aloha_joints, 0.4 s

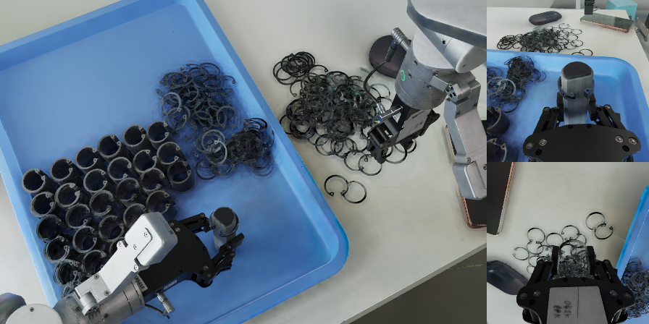R joints 104 45 -119 -90 -22 -58 52, 430 -234 101, 0 0 -100, -23 97 0, 33. L joints -46 53 90 -97 -52 -16 -17, 389 7 67, 34 -91 -24, -94 -35 0, 28. Camera 134 57 801, 42 -12 -90, -28 -96 0
[-0.809, 0.918, 1.566, -1.694, -0.903, -0.273, -0.294, 0.41, 1.819, 0.787, -2.082, -1.568, -0.383, -1.007, 0.915, 0.48]

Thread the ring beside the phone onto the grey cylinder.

[-0.809, 0.918, 1.566, -1.694, -0.903, -0.273, -0.294, 0.00, 1.951, 0.633, -2.163, -1.612, -0.890, -1.190, 0.332, 0.28]
